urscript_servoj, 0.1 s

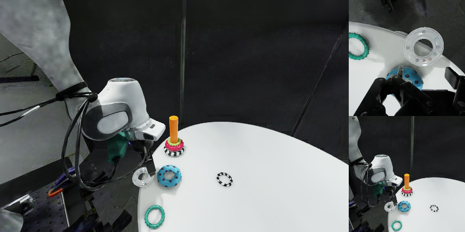R joints -16 14 2 -153 -19 172 25, 426 -89 55, 9 -5 -99, 33 94 -2, 80. Camera 254 -417 473, 60 64 -48, 72 -69 -1
servoj([-0.2809, 0.2422, 0.0274, -2.6651, -0.3337, 3.0047, 0.4315])
rq_move(25)

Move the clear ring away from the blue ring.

servoj([-0.4247, 0.1757, 0.1479, -2.6896, -0.2121, 2.9109, 0.1885])
rq_move(27)
